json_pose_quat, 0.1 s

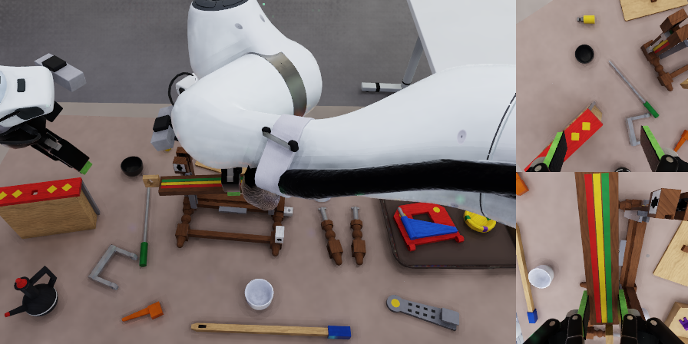R 444 5 178, 0 -1 -100, 100 5 0, 36. L 453 295 220, 29 -12 -95, -48 -88 -4, 87. Camera 12 -52 743, 63 2 -78, 3 -100 0
{"right": {"position": [0.444, 0.005, 0.178], "rotation": [0.004, 0.689, 0.725, -0.001], "gripper": 0.036}, "left": {"position": [0.453, 0.295, 0.220], "rotation": [0.021, 0.956, -0.246, 0.158], "gripper": 0.087}}

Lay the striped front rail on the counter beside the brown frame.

{"right": {"position": [0.415, 0.011, 0.152], "rotation": [0.001, 0.676, 0.737, 0.002], "gripper": 0.000}, "left": {"position": [0.452, 0.295, 0.220]}}
